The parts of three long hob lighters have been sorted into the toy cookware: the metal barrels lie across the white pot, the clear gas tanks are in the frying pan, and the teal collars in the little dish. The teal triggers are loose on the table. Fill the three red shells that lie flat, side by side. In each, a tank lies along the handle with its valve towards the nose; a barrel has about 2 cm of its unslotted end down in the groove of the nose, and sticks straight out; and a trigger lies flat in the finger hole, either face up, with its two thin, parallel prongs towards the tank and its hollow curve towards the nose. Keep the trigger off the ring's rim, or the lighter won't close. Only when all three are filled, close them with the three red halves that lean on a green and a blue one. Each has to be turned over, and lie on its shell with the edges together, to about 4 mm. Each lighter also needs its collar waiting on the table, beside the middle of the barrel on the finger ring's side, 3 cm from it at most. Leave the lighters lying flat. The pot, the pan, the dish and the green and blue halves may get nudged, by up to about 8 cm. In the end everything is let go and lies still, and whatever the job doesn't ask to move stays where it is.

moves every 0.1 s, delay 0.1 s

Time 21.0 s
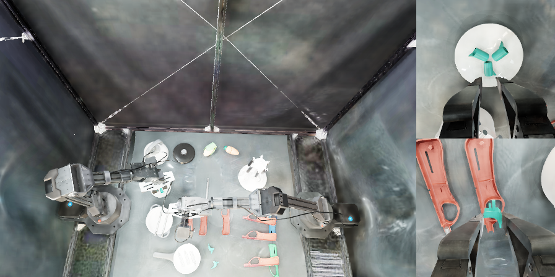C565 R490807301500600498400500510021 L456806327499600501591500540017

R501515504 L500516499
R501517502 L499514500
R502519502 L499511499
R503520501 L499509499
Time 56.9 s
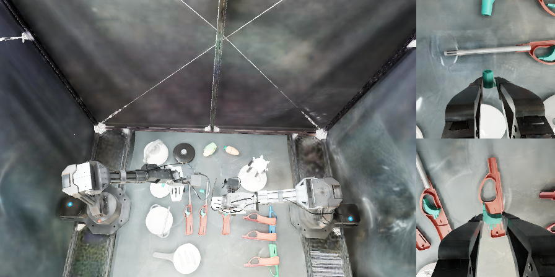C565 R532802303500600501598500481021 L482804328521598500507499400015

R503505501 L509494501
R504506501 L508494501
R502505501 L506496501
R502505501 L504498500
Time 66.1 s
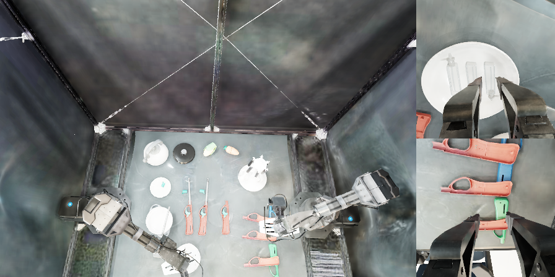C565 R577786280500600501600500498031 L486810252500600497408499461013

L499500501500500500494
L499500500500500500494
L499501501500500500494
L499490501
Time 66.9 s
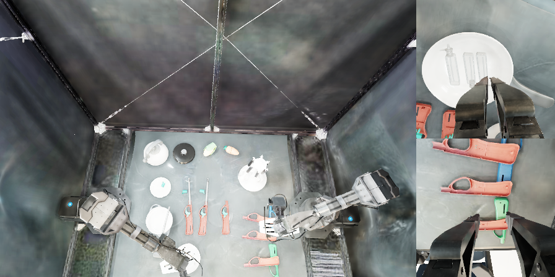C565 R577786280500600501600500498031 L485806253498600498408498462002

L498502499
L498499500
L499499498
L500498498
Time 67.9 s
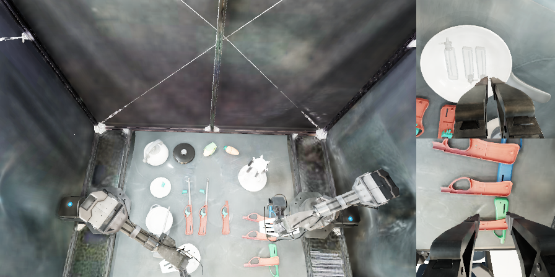C565 R577786280500600501600500498031 L483804254496600500411496455002

L507485500499460497514
L507489502499450497508
L508491504499445497500
L509492504499442497500
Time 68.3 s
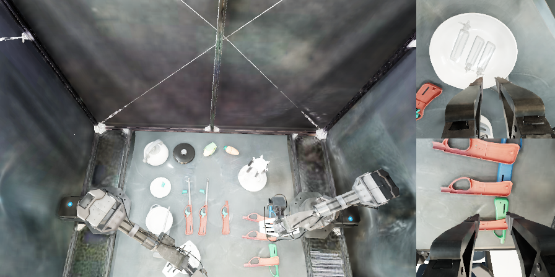C565 R577786280500600501600500498031 L484802255498600500451498413015

L509493505500441497500
L508494505500441498500
L508495505499442498500
L508494505499442497500
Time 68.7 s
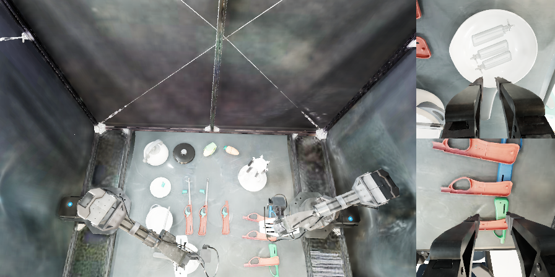C565 R577786280500600501600500498031 L485801257498600500524500403015

L508494506499442497500
L505497507500442498500
L504498508500442499500
L504499508500442499500
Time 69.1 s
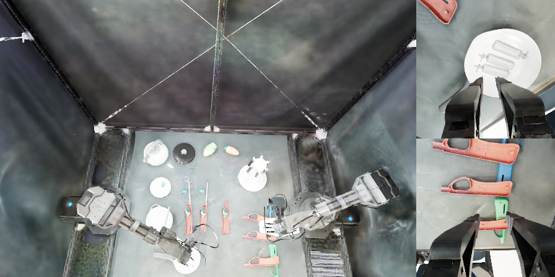C565 R577786280500600501600500498031 L486801258500600500585500447015

L504500509500442499500
L503499509500446499500
L503500508499450499500
L502499507500464499500
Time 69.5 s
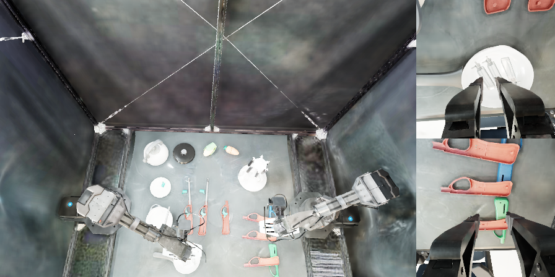C565 R577786280500600501600500498031 L487801260501600500599499515015

L502500506500476500500
L501499505500489500500
L500499504500496500500
L500499503
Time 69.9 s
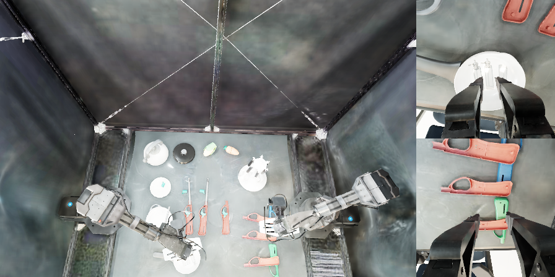C565 R577786280500600501600500498031 L487801261501600500594499533015

L500499503
L500499502
L501499503
L500499502
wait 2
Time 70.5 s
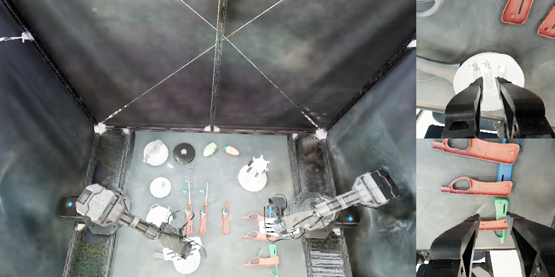C565 R577786280500600501600500498031 L487801261501600500594499534015

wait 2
L500507500501499501500
L500514500502498502500
L499520500502498503500
L498524500502499504500
L499521500502500503500
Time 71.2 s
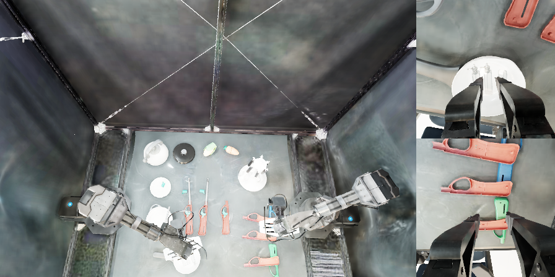C565 R577786280500600501600500498031 L487805261499600501593500537015

L499519500502500503500
L499515500
L499513500
L500509497
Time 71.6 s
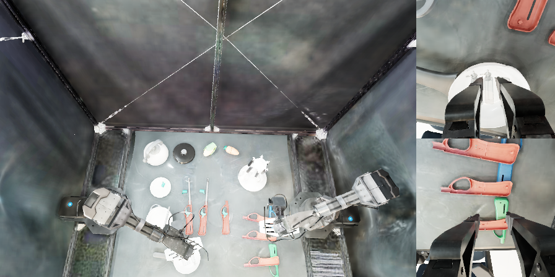C565 R577786280500600501600500498031 L487809261498600502593501537015

L500508495500501500500
L501506492
L501506490499501498500
L501505491
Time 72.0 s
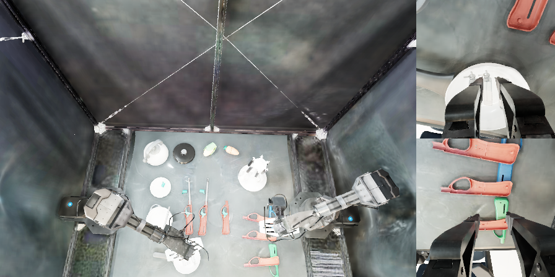C565 R577786280500600501600500498031 L488810261499600502592501538015

L500506490
L499505493
L499505493500502500500
L499503494
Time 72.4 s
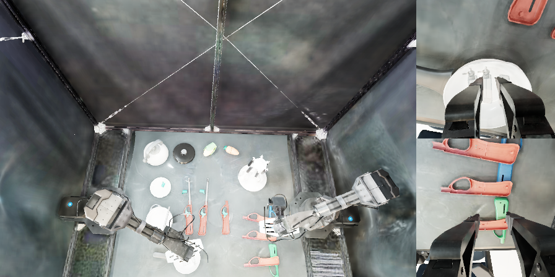C565 R577786280500600501600500498031 L489810259500600501592500538015

L499503495
L498503495
L498504496
L498503496
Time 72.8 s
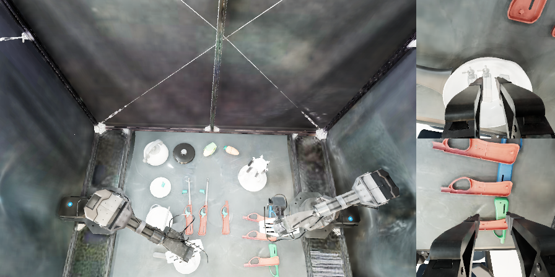C565 R577786280500600501600500498031 L489810259500600501593499537015

L500502498
L500502499
L500502498
hold
L499501499
L499502499
L499499499
L500497500
L498498502
L498498504501500501500
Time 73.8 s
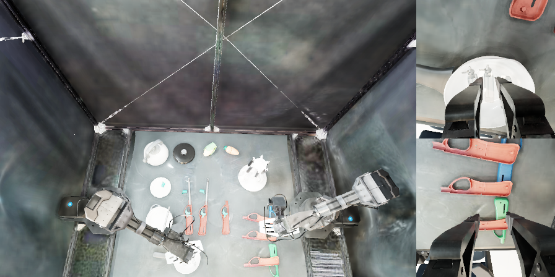C565 R577786280500600501600500498031 L488811258500600501593499537015

L498499506501500502500
L497501506
L499502505
L500502504
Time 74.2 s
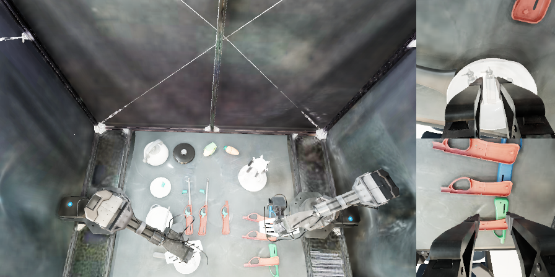C565 R577786280500600501600500498031 L488811259499600502593501536015

L500502503
L500501502
L501501500
L501501499500499499500
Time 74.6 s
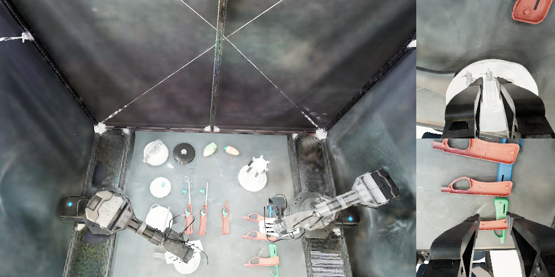C565 R577786280500600501600500498031 L487812259498600502593501536015

L503499497
L504499496499500498500
L504498497
L504497497
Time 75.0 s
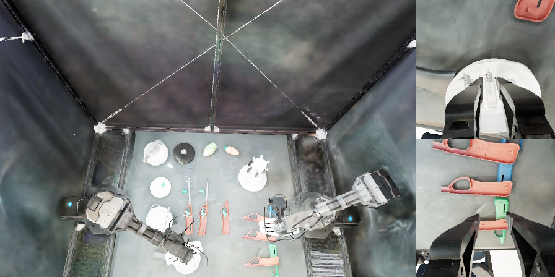C565 R577786280500600501600500498031 L488812258499600502593500536015

L503497499
L503497499
L502498500
L503497500
L502497500
L502498500
L502498500
L501499501
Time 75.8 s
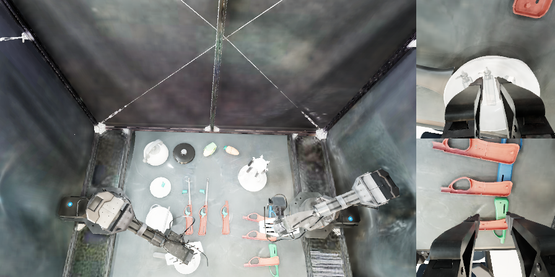C565 R577786280500600501600500498031 L488812257500600502593500536015

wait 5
L500499499499500499500
L501499497
L500499497
hold
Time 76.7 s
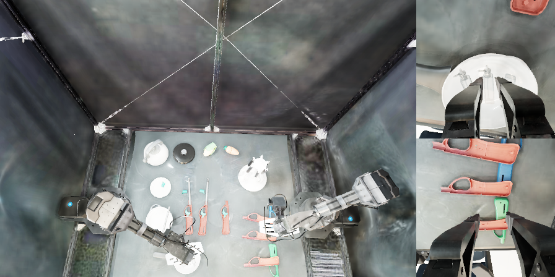C565 R577786280500600501600500498031 L489812257501600501593499536015

L500500499500500500491
L500500500500500500491
L499500500500500500494
L499501500500500500495
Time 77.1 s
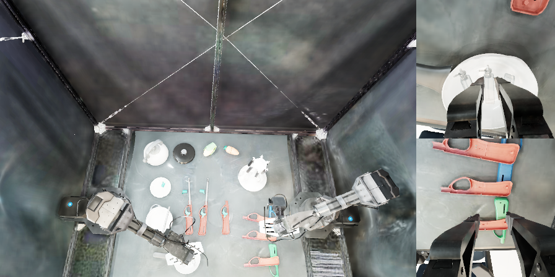C565 R577786280500600501600500498031 L489812257501600501593499536012

L500500500500500500495
L499489501
L498477503
L502468508500501500490
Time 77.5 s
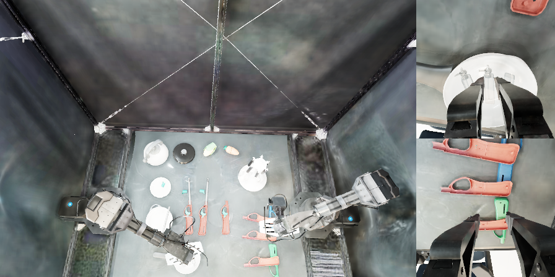C565 R577786280500600501600500498031 L488809257500600501593499536012

L507464513500504500490
L517470527500509500490
L526477542500513499490
L533488556500516499490
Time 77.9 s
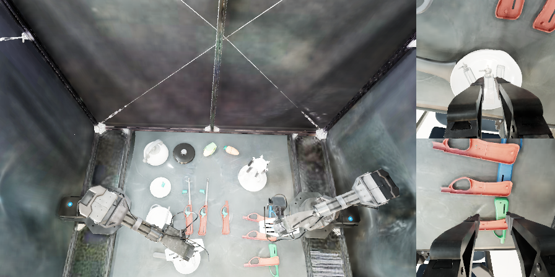C565 R577786280500600501600500498031 L491799264500600501597500525012

L536493561500518499490
L534503559501518500490
L532513555501517500490
L524515541501512501490
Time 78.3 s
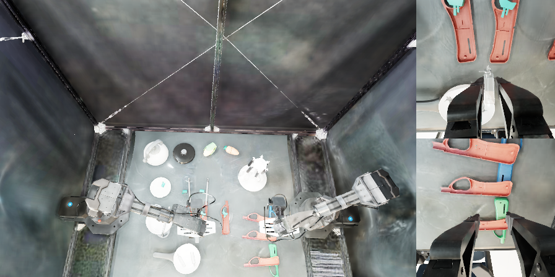C565 R577786280500600501600500498031 L502798284501600501600499502012

L517513529501508500490
L510508515500504500490
L507505508
L505503505
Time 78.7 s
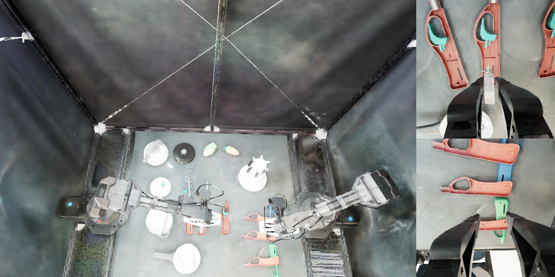C565 R577786280500600501600500498031 L505801290501600500600499495012

L504503504
L503503504
L503503504
L503502503
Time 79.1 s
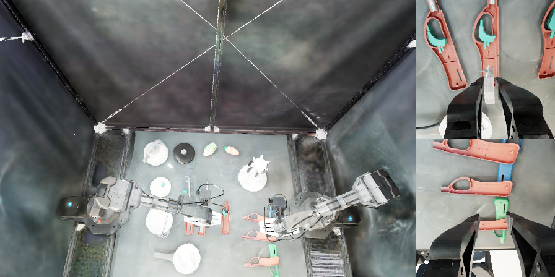C565 R577786280500600501600500498031 L506801290501600500600499495012

L502502502
hold
hold
hold
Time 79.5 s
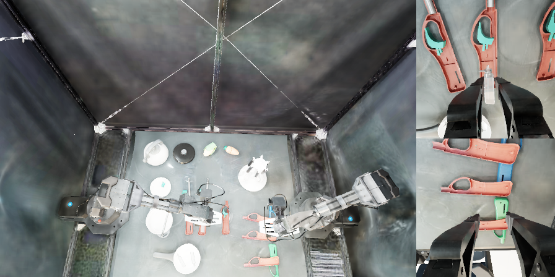C565 R577786280500600501600500498031 L506802291501600501600499495012

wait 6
L499508500500501500490
L498516499
L498520500
L495521500500501502490
L495519500
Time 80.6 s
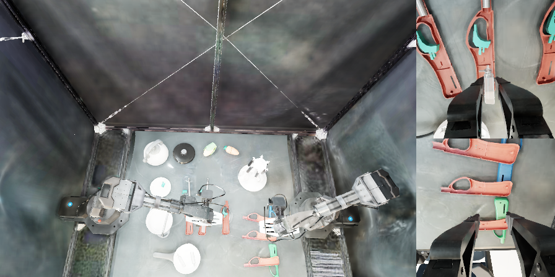C565 R577786280500600501600500498031 L508806291502600500600498494012

L494517500
L494515501
L494513500
L495509500
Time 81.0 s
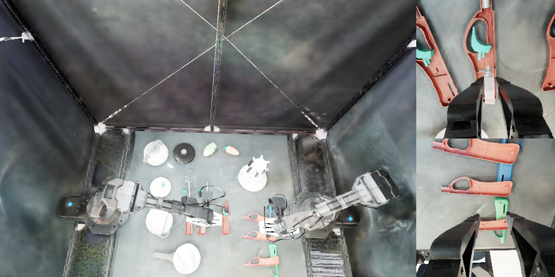C565 R577786280500600501600500498031 L508810291502600500600498493012

L497506500
L497504500
L496503499
L497501500
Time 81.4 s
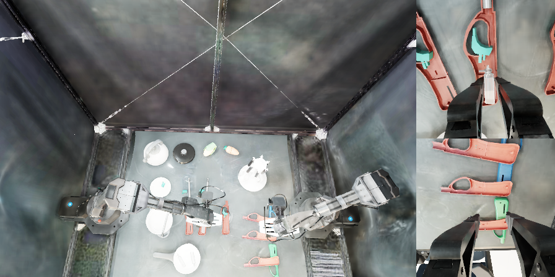C565 R577786280500600501600500498031 L507811291501600500600499493012

L497501500
L498501500
L498502500
L497501500
L498501499
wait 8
L500500500500500500514
L501500500500500499510
L500500500500500500507
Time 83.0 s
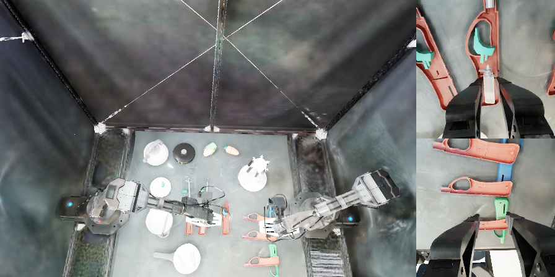C565 R577786280500600501600500498031 L507812291501600500600499493022

hold
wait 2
L500491500
L500482500
L498470493500496499500
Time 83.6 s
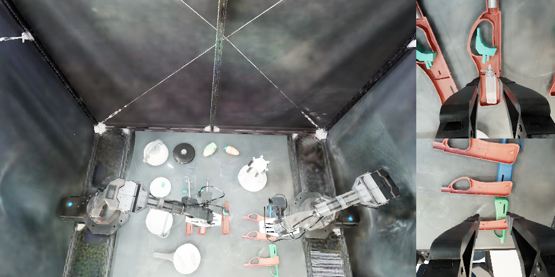C565 R577786280500600501600500498031 L505811291499600501600501493022

L497461485500493497500
L488461467499485496500
L478465450499479496500
L467478436499474497500
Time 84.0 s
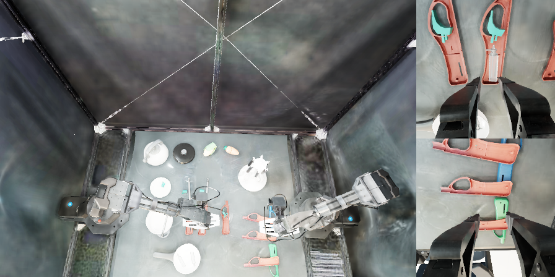C565 R577786280500600501600500498031 L502800282501600500599499513022

L461488431498472497500
L462499433498474498500
L465504438497476498500
L474508456498483499500
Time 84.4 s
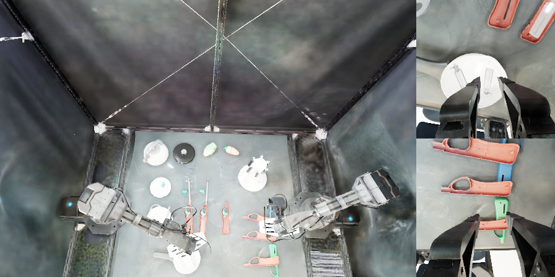C565 R577786280500600501600500498031 L489799259503600499588498547022

L482510470498489499500
L491507486499494500500
L496505495
L497503498
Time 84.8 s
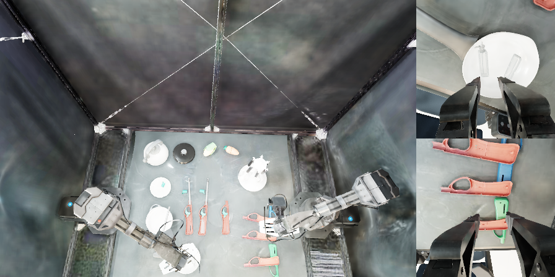C565 R577786280500600501600500498031 L485800252504600498583497555022

L498503499
L498503499
L498503499
L498503499
L498502499
L498501499
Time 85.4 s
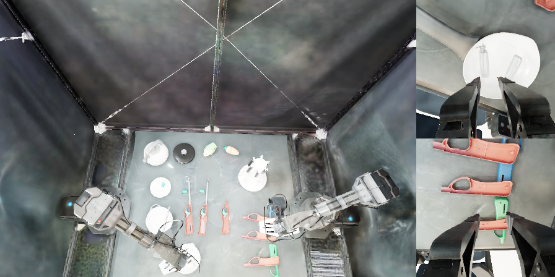C565 R577786280500600501600500498031 L485801251504600498583498555022

hold
hold
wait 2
L501507499
L500514499501499501500
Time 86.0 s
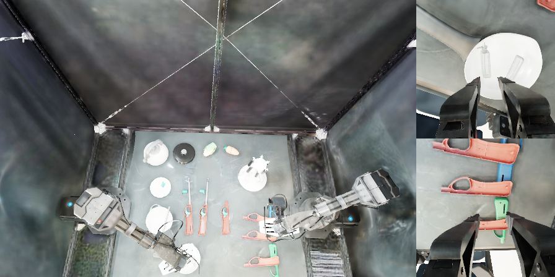C565 R577786280500600501600500498031 L485802251503600498583498555022

L499519499502499502500
L498520499502499503500
L500517499
L501514499
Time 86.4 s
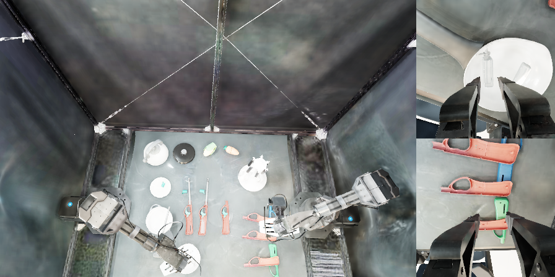C565 R577786280500600501600500498031 L484809251500600500582500557022

L501509499
L500506500501501501500
L499503500
hold
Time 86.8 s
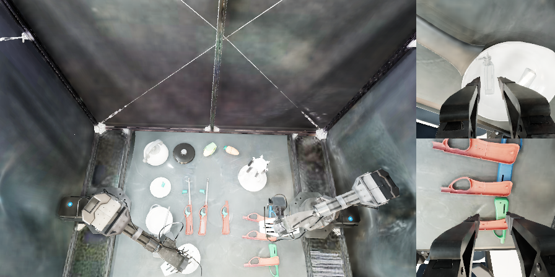C565 R577786280500600501600500498031 L484812251499600501582500557022

L502499499
L503498498
L502498498
L502498498
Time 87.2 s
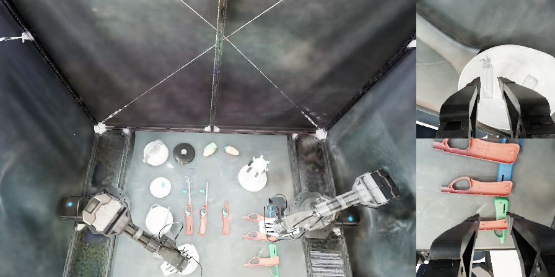C565 R577786280500600501600500498031 L484812251499600501582500557022

L502498498
L502499499
hold
hold
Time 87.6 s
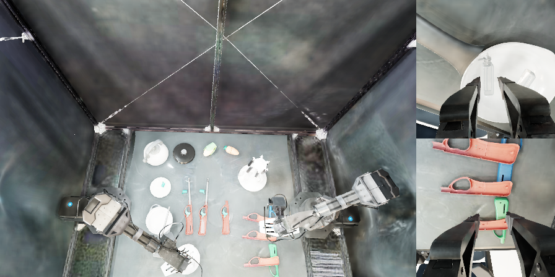C565 R577786280500600501600500498031 L484811251499600501583500556022

hold
hold
L500500500499499500484
L500500500500500500484
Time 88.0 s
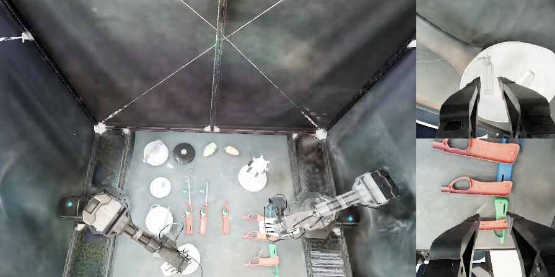C565 R577786280500600501600500498031 L485811251500600501583500556013

L500500500500500500493
L500500501500500500494
L500500500500499500494
L500489500
L499477501
L502466506499502499490
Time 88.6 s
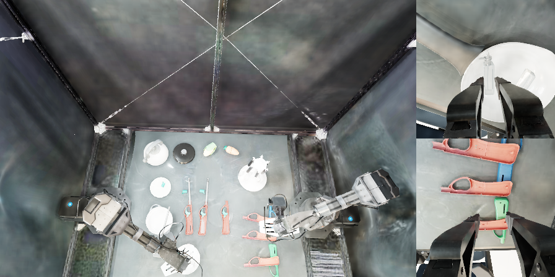C565 R577786280500600501600500498031 L484810251498600502583500556013

L504460512499505498490
L508466529499512499490
L512474544499517499490
L515485559500520499490
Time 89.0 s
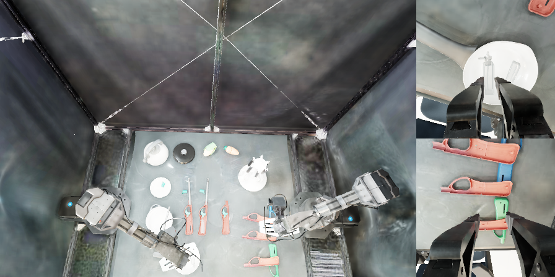C565 R577786280500600501600500498031 L486799258500600501590500543013

L513494566500522499490
L511503564501521500490
L510508561501519500490
L506511545501514500490
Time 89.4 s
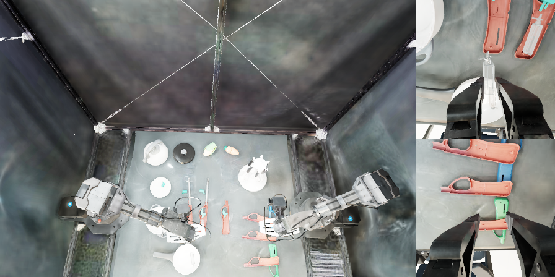C565 R577786280500600501600500498031 L491799279500600501599500515013

L503512531501509500490
L499510516501505500490
L498507508
L496505505
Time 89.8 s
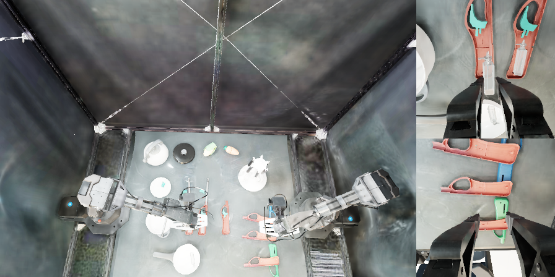C565 R577786280500600501600500498031 L492801286502600501600498507013

L497505505
L497504505
L497504505
L498503504
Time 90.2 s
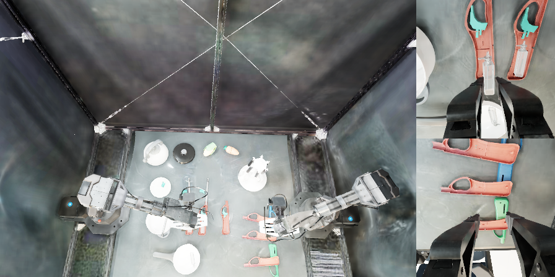C565 R577786280500600501600500498031 L492801287502600501600498507013

L498503502
hold
hold
hold
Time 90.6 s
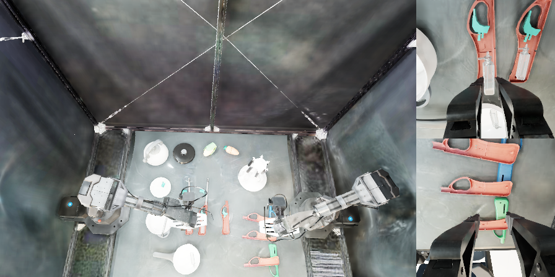C565 R577786280500600501600500498031 L491802287501600501600499507013

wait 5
L500507501
L500514501
L500516502
L500516501
L501514502
